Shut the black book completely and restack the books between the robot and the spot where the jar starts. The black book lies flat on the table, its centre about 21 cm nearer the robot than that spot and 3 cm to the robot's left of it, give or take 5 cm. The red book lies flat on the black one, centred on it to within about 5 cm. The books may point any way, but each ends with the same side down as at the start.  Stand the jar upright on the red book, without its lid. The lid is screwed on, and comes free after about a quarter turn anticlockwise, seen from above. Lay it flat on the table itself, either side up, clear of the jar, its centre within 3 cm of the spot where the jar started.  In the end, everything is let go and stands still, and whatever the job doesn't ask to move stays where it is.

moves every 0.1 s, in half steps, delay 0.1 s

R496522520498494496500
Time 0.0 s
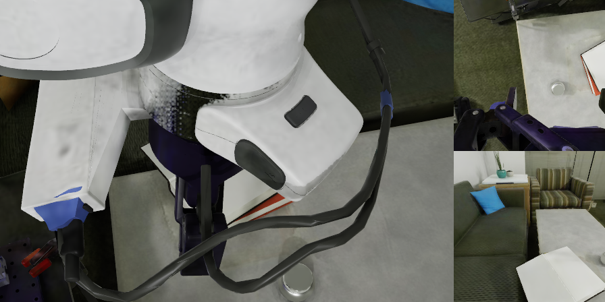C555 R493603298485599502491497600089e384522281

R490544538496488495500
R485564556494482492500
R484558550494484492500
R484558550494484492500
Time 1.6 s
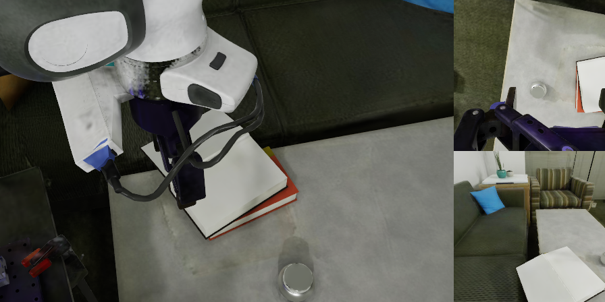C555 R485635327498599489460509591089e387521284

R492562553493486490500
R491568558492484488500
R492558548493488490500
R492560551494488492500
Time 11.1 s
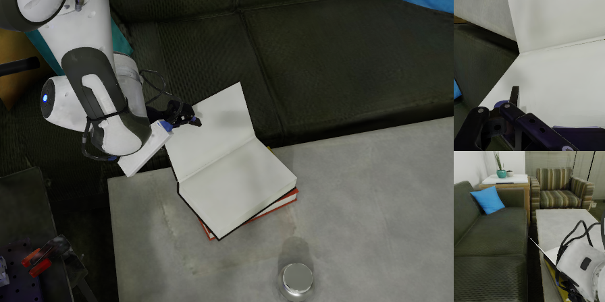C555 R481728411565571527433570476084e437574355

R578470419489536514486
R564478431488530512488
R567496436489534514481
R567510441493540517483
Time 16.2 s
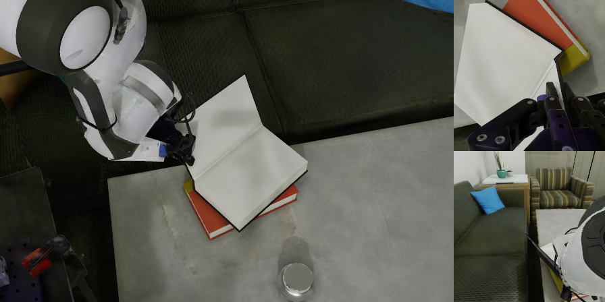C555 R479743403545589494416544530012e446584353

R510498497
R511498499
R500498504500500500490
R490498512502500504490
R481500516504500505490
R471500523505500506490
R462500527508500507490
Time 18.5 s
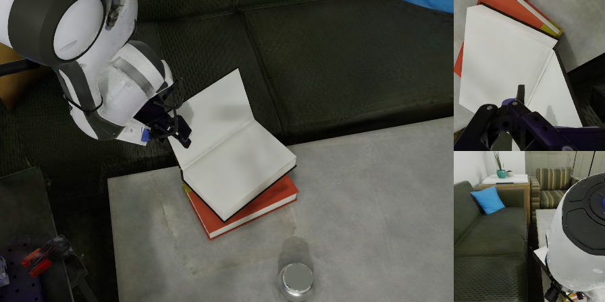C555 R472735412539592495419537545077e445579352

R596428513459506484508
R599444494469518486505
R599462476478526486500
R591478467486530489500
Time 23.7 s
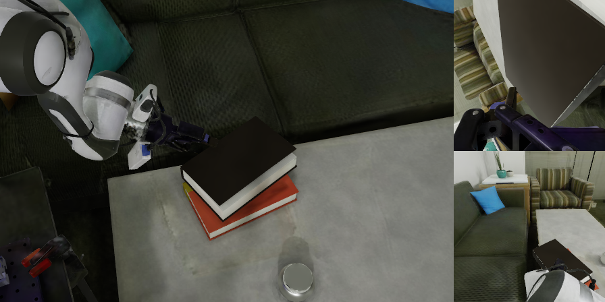C555 R493749417589545490461585535089e421616366

R501496497
R500498496
R498498496
R498498496
R499518494501502502500
R498536492504502503500
R499554489505502502500
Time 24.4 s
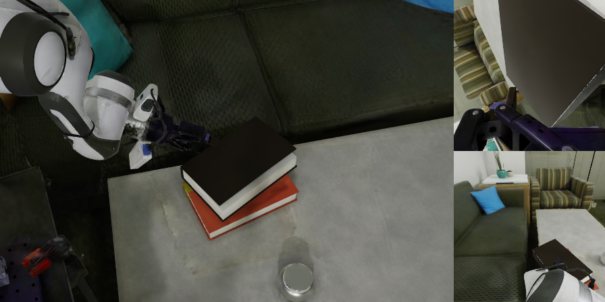C555 R494749417589544490462585535089e421617366

R499570489507502501500
R516562492506502499500
R531550496505500496500
R541534498504500494500
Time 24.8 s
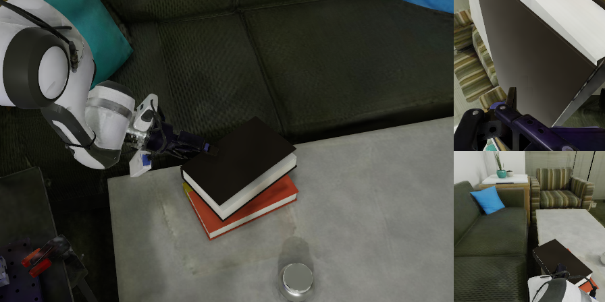C555 R494756414589544489462585537089e421622365

R535522503
R530516503
R526514503
R524512504501498497500
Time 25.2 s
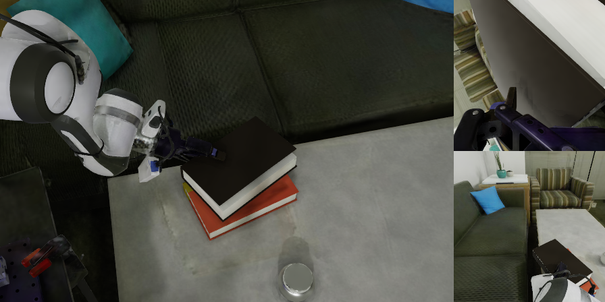C555 R498758413590542489465586538089e422627363

R523514502
R522516500501498497500
R525518497498500496500
R526518494
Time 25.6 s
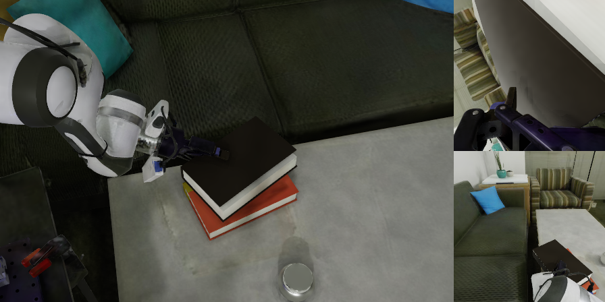C555 R500758414591541490466586538089e422629362

R522518491
R519518489
R518516487
R515516486
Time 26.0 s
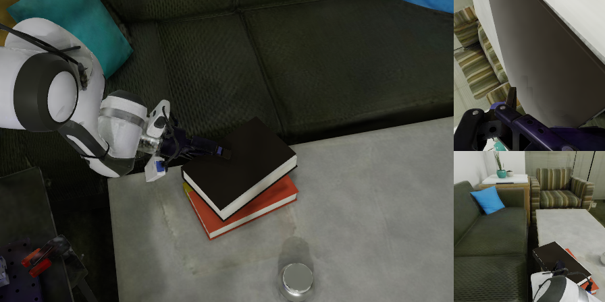C555 R502758415591540491467586539089e422631361

R514516484
R514516484
R512516483
R512514483
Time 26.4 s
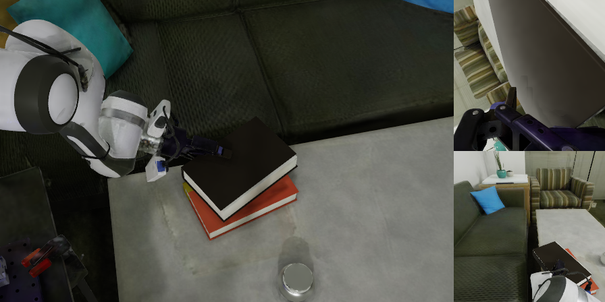C555 R502758415591539491467586539089e422631361

R512514483
R512514483
R514512482496500502483
R514508482496500502483
R514506484496500502469
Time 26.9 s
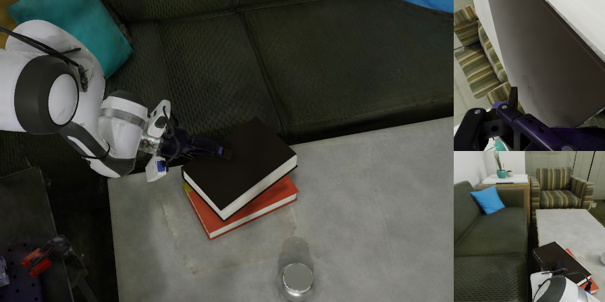C555 R502759415591539491467586539082e422631361

R514500484496500502478
R511482495495500498467
R506468499494500496467
R507444496490500494462
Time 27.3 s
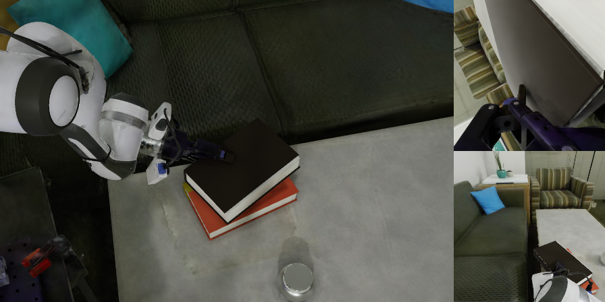C555 R502759414592539491467586538070e422631361

R508420494488500493462
R510392488486500489463
R510368484486500489465
R514346478483500488469e497350535
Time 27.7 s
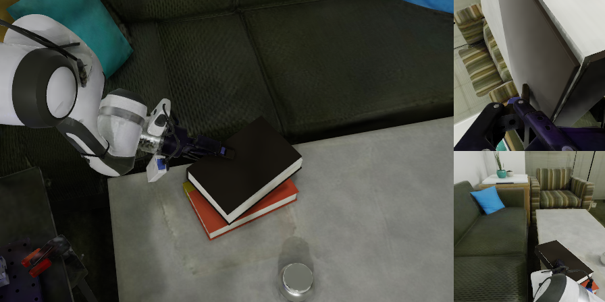C555 R503754414593537490469588535061e422627362

R511332472484500490473e497336530
R506332457484504490477
R499364462488504493479
R499360453487506491480
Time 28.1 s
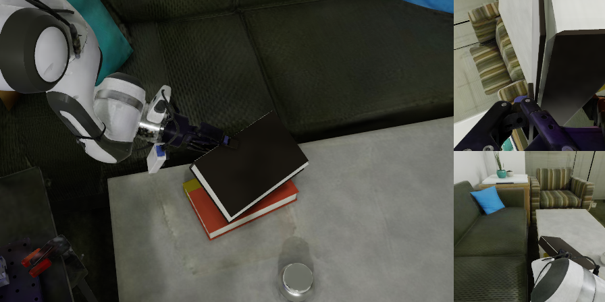C555 R505740411593534487472591532052e422614366

R494378434488516490480
R490390411490526489490
R485402401491532491490
R479414394494536492490
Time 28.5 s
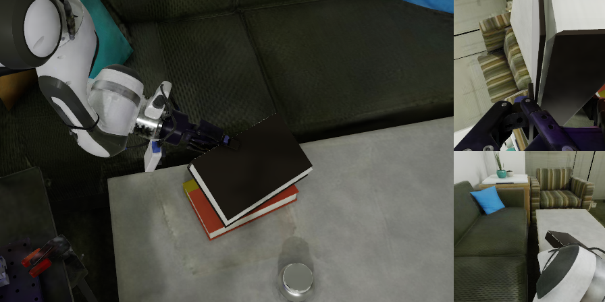C555 R505732403592532479475592530052e423604367

R478420393494538492490
R478422393495540494490
R478424393495540494490
R476426392495542494490
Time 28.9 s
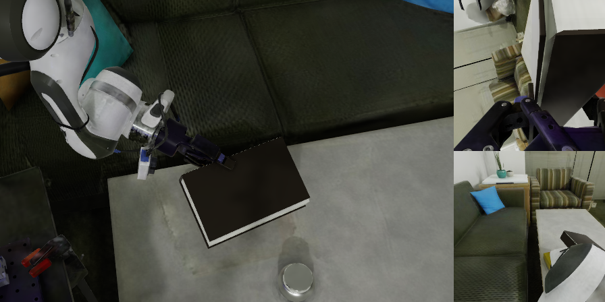C555 R503730388587532463480592532052e424601366

R474426397494540492490
R469432397494540492490
R466436399494542492490
R467438405495538494490
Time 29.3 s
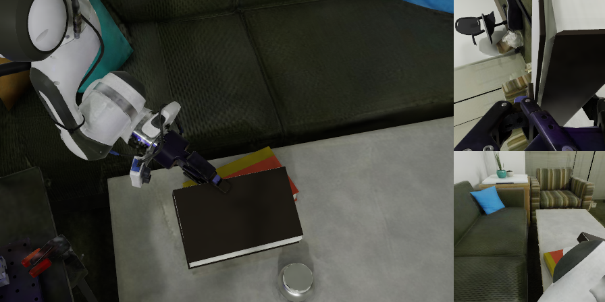C555 R500730374579531447487593535052e427599365

R465442406493540495490
R464442404493540495490
R464442409492540493490
R462444405492540493490
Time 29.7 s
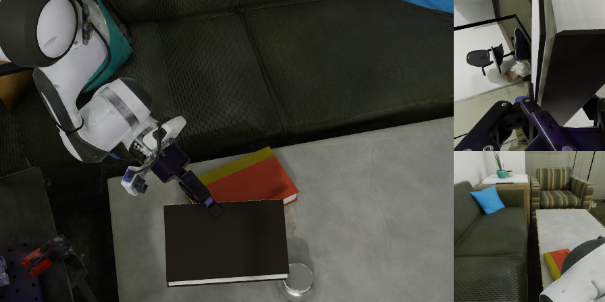C555 R496731361568531433493593537052e430599364

R461446403490540494490
R461448408490538494490
R460452406490540494490
R460454408491540495490
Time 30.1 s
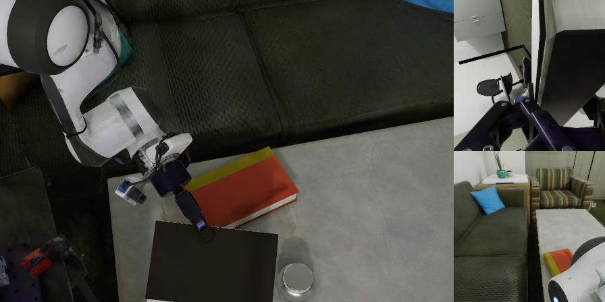C555 R493732348555531422500593537052e435599362

R462456414489538496490
R470454439489528496490
R476466460489518496490
R480474477488512495490
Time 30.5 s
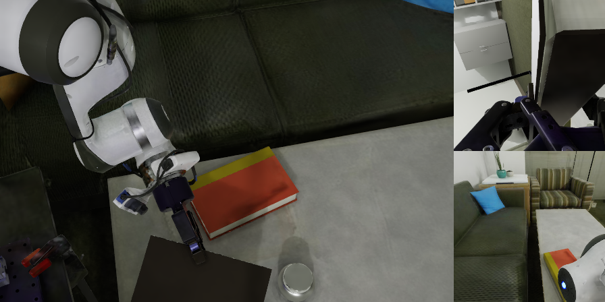C555 R489733337542531415506593537052e439599360

R480482486488508495490
R482484491488508495490
R487482491489506496490
R490478494489506496490
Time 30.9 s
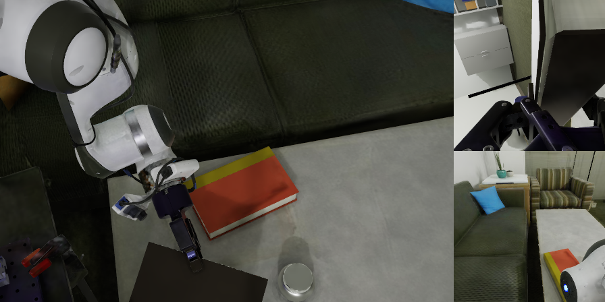C555 R488737335540531414507593536052e440602359

R490476494489506496490
R491474495489506496490
R492474493491506495490
R492470493491506495490
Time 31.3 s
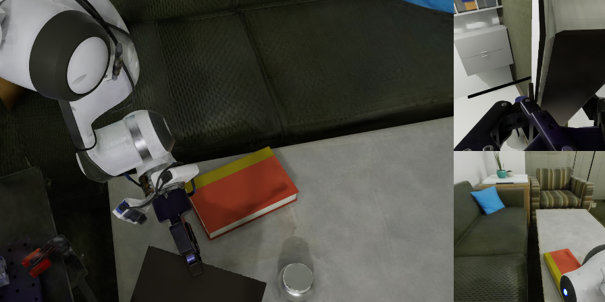C555 R487740334539531413507593536052e440606359

R493464495489506496490
R494460496489506496490
R494456496489506496490
R494454496489506496490
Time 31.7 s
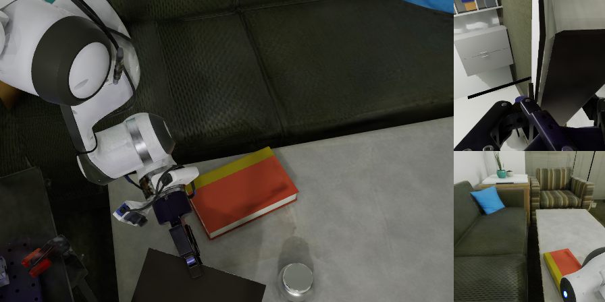C555 R487742334539531413507593536052e440607359

R493452495489506496490
R494456496489504496490
R495462498492504497490
R496470500
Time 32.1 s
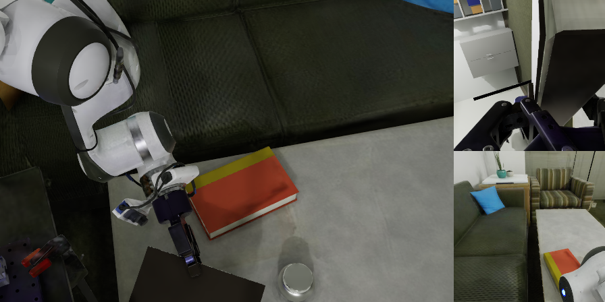C555 R487739333538527412509594533052e440607359

R498480501
R498488501
R498494496
R497498495
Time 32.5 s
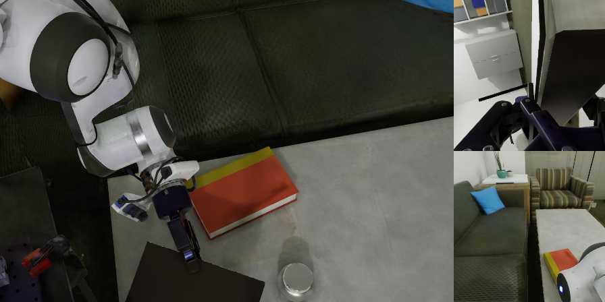C555 R487736334537526411511594532052e440606359

R498500496
hold
hold
R504502503
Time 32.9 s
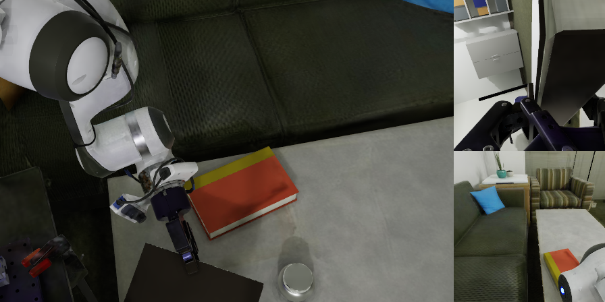C555 R486736333537525411510595531052e439606359

R504502503
R504502500
R504502500
R504502500
R502532504
R500562509
R499582512
R496608515502498499490
R494624514
R494622514
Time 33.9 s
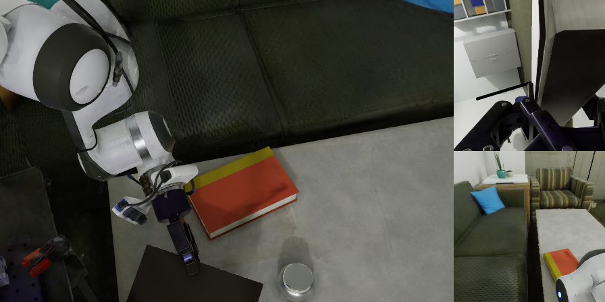C555 R486742335538526411509594532052e439612359

R496602511
R499578507
R502556504
R503542501
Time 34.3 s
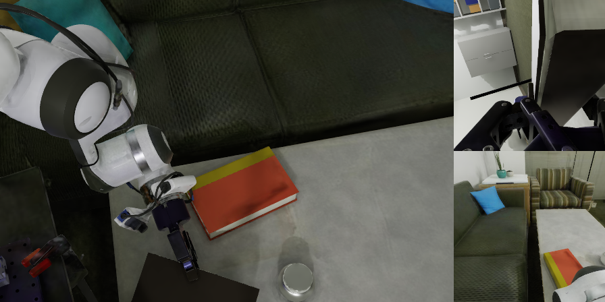C555 R485755337539528412508594534052e436624358

R503528496498502496514
R502520490500502496500
R502516486502502495518
R500522487506502495512
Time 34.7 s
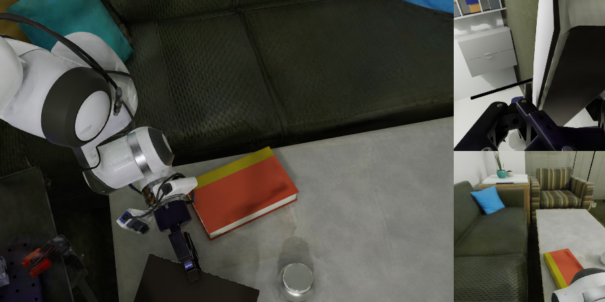C555 R486756336539527412509594533063e436626357

R497528479516502492522
R496532473526502489519
R495550476534502488517
R494562483537502489508
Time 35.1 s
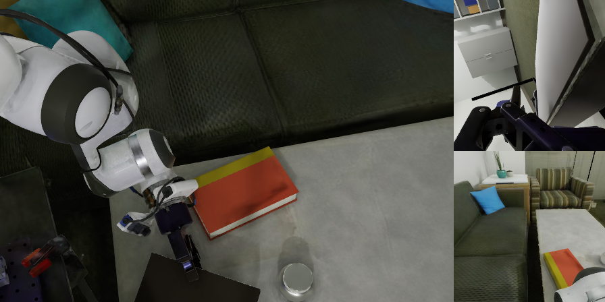C555 R487756335539529413512593536086e437625357

R483556511529502490500
R474548533522502494500
R467540554518502496500
R460538573516502497500
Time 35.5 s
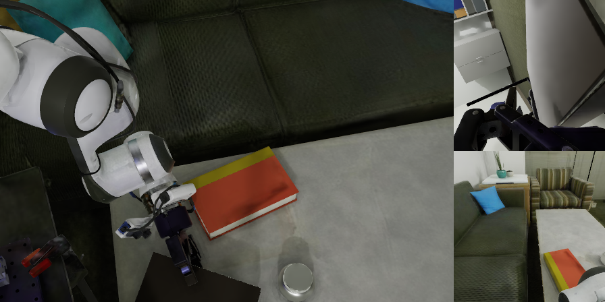C555 R486759335540534415515589543089e437622358

R465512569527510496500
R468486553536520496500
R475468539547530497500
R476458528555536500500
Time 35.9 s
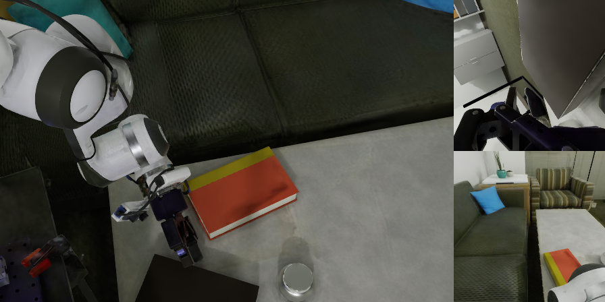C555 R485755345541539417517586549089e436618359

R470468530562540503500
R461478535564540504500
R453498550564540504500e549396465
R445512565563538502500
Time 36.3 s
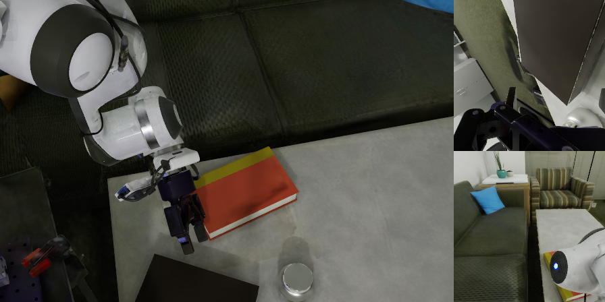C555 R486746350530557423526573564089e443599357

R442524577561538501500
R442532586560538500500
R445536592561540501500
R451536595561540501500
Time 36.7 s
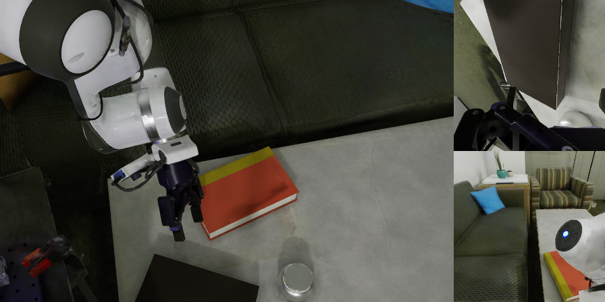C555 R481744358520574436535556575089e446588354

R455534595561540501500
R459530598561540501500
R457528599561540501500
R456526602559542502500
